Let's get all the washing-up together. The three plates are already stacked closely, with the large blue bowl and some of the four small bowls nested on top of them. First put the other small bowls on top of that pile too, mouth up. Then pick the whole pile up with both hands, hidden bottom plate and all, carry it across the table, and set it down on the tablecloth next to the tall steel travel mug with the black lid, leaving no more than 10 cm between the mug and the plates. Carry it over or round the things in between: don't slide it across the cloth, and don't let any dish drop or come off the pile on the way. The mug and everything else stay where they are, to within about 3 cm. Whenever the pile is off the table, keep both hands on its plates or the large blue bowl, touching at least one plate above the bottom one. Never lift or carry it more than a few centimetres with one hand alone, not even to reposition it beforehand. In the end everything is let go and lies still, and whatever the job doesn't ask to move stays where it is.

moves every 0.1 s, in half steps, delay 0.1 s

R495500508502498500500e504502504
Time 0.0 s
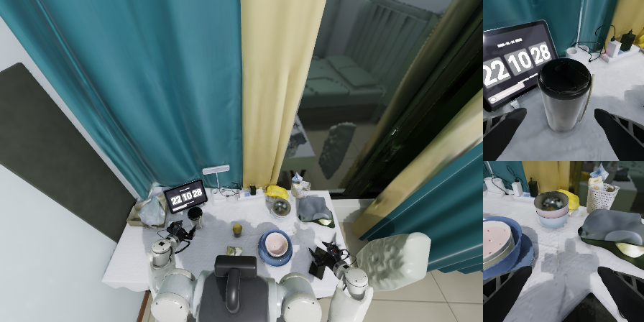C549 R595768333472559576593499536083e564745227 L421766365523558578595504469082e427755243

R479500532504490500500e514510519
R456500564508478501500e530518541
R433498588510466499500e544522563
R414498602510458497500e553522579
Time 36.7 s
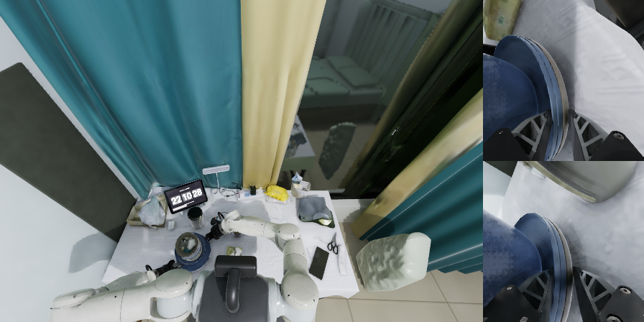C549 R440798351425564481547571553020e552727330 L412799318550574545452567444015e374678259

R495506489e491494505 L500506502
R495504487e491494505 L500504502
R495504487 L500504502
R495504487 L500504502
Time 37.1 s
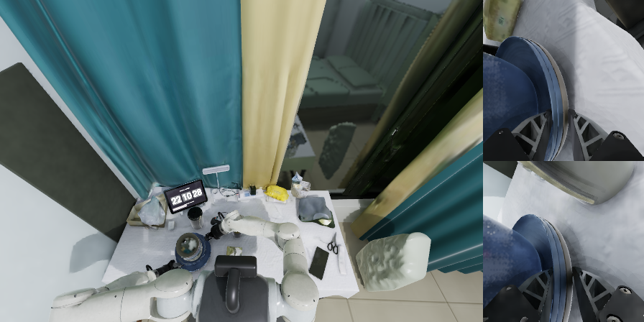C549 R440798351425563482547571553020e551726330 L413799318551574545452567444015e373679259

R495504487 L500504502
R495504487 L498504502
R495504487 L498504502
R495504487 L500504502
R495504487498496498515 L500504502500500502516
R495504487498496498515 L500504502500500502516
R495502487500496500512 L498504500500500502513
L495504493
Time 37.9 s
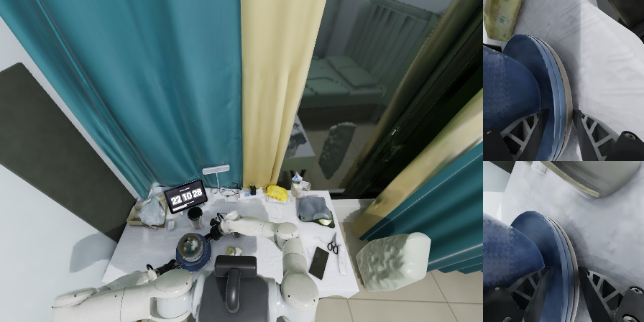C549 R439799350426564480547571553033e550726330 L413799319551573545452568444029e373679260

L495504493
L495504493
L495506493
R511484515 L484488480
R523468530 L475472469
R536432548 L464440458
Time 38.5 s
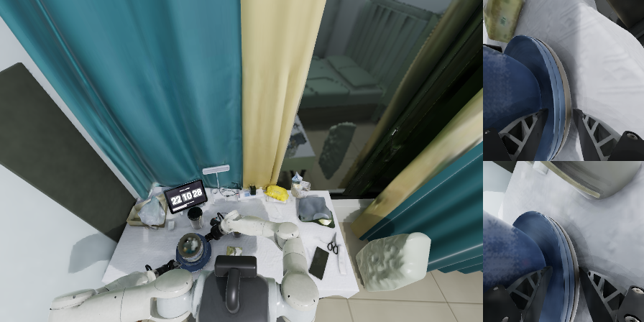C549 R440797351426564479546571554034e552725331 L411797317550574545452567444030e375676257

R543412554 L462416452
R524440539 L473446467
R508480517 L493486489
R502504500 L502502496
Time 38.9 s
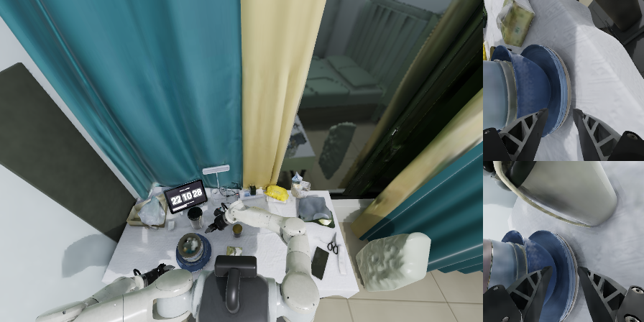C549 R446784358425563480545571554034e557719333 L406785311550574546451567444030e380666249

R504504502 L498502496
R504504502 L499504494
R504504502 L499504494
R504504502 L498502496
R504504502 L499504494
R504504502 L499504494
L499504494
L499504494
L498504496
L498502496
hold
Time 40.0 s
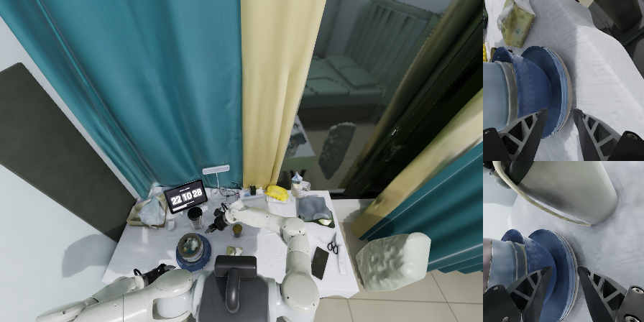C549 R446784358425563480546571554034e557719333 L406785311550574545451567444030e380666249

hold
hold
hold
hold
